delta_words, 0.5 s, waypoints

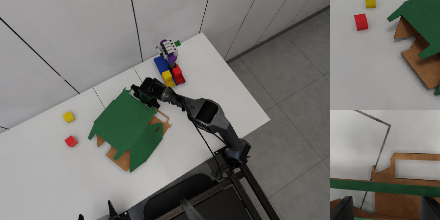R -102 945 365, -16 98 13, 78 21 -59, 57. L -246 791 -119, -37 54 76, 91 3 42, 100. Camera 1038, 0 95 31, 100 0 0

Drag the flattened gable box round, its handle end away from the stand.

R left 3 down 15 away 2 tipnear 2 tipright 2 open 1 L right 0
